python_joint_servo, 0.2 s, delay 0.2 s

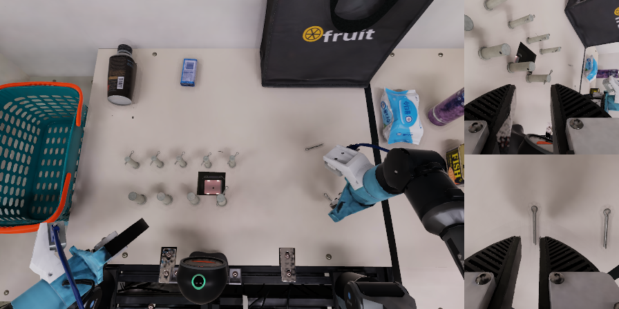R joints -2 78 -42 5 61 -42, 192 -268 51, -6 8 -99, 64 -76 -10, 17. L joints -15 9 -18 -29 53 -38, 121 161 155, 64 -55 -54, 20 -56 81, 32. Camera 107 -24 691, 29 1 -96, 1 -100 -1
right.servo_j([-0.029, 1.368, -0.732, 0.091, 1.073, -0.737])
right.gripper.move(0.017)
left.servo_j([-0.259, 0.162, -0.306, -0.507, 0.922, -0.661])
left.gripper.move(0.032)

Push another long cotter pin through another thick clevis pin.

right.servo_j([-0.035, 1.392, -0.709, 0.094, 1.037, -0.743])
right.gripper.move(0.018)
left.servo_j([-0.277, 0.165, -0.305, -0.491, 0.909, -0.680])
left.gripper.move(0.033)
